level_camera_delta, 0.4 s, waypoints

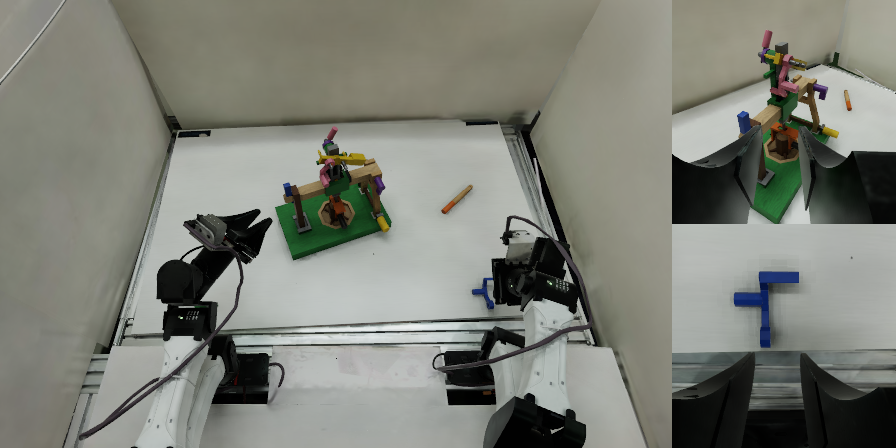R 369 872 348, 2 85 53, 100 -4 3, 36. L -176 660 428, 60 -24 76, 79 -1 -62, 30. Camera 964, -2 85 53, 100 3 0

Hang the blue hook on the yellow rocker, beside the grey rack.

R492523487493499505501 L500500500500500500501
